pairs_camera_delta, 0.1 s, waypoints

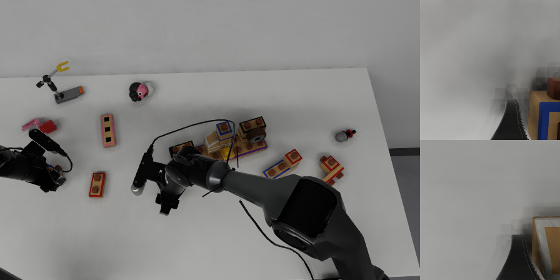R -105 128 861, -26 36 90, 25 -87 42, 50. L -406 88 880, 15 23 96, 80 54 -26, 55. Camera 853, 1 -43 -90

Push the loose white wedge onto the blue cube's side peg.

R: position x=-1 y=-1 z=+0 rotation rx=+0.5 ry=-0.8 rz=+0.4 grip=+1 | L: position x=-1 y=+1 z=+1 rotation rx=+0.0 ry=+0.0 rz=+0.2 grip=+1
